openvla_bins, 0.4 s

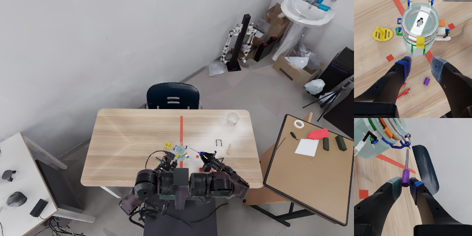R 154 231 1295, -75 -51 42, 25 -81 -53, 10. L -21 256 1244, 38 -22 90, 86 43 -26, 27. Camera 1337, 0 -51 -86

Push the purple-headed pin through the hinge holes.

128 128 128 128 128 128 0 128 128 128 128 128 128 78
